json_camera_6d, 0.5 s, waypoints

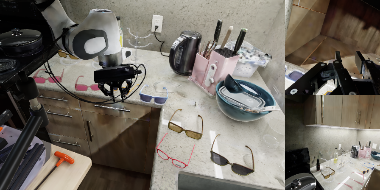R -101 18 763, 7 81 58, -99 14 -7, 30. Camera 613, 5 -78 -63
{"arm": {"position": [-0.101, 0.018, 0.763], "rotation": [0.139, 0.565, -0.814, -0.987, 0.141, -0.071], "gripper": 0.030}}

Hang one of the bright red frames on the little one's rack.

{"arm": {"position": [0.014, 0.107, 0.645], "rotation": [0.627, 0.173, -0.759, -0.720, 0.501, -0.480], "gripper": 0.030}}
